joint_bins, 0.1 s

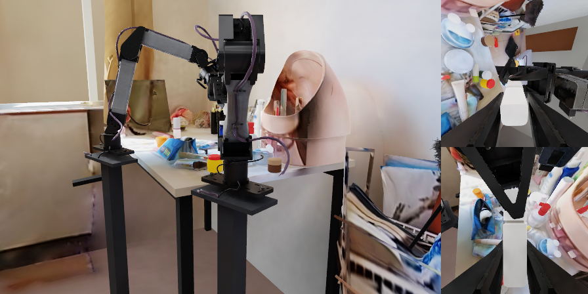R joints 44 51 41 -29 -6 -5, 202 -95 206, 49 61 -62, 78 -63 0, 29. L joints -38 104 86 -44 61 -24, 233 -57 232, -36 -83 -42, -27 -34 90, 36. Camera -655 -873 305, 71 67 -20, 69 -73 0

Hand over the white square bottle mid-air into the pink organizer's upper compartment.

128 128 128 128 128 128 41 128 128 128 128 128 128 160
